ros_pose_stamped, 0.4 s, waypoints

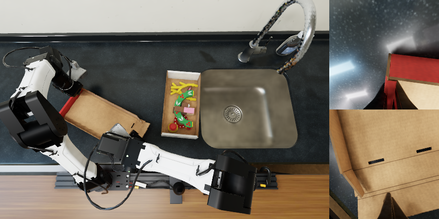R 141 146 76, 21 25 -95, 77 -63 0, 0. L 376 408 31, -3 6 -100, -47 -88 -4, 8. Camera 90 1 780, 26 1 -96, 0 -100 -1
right_pose: {position: {x: 0.1410, y: 0.1460, z: 0.0756}, orientation: {x: -0.892, y: -0.422, z: -0.149, w: 0.069}}
right_gripper: {position: 0.0000}
left_pose: {position: {x: 0.3762, y: 0.4084, z: 0.0314}, orientation: {x: -0.970, y: 0.240, z: 0.024, w: 0.026}}
left_gripper: {position: 0.0084}

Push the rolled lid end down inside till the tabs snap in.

right_pose: {position: {x: 0.1324, y: 0.1585, z: 0.0934}, orientation: {x: -0.884, y: -0.428, z: -0.155, w: 0.105}}
left_pose: {position: {x: 0.3820, y: 0.3992, z: 0.0323}, orientation: {x: -0.970, y: 0.241, z: 0.010, w: 0.013}}
left_gripper: {position: 0.0000}
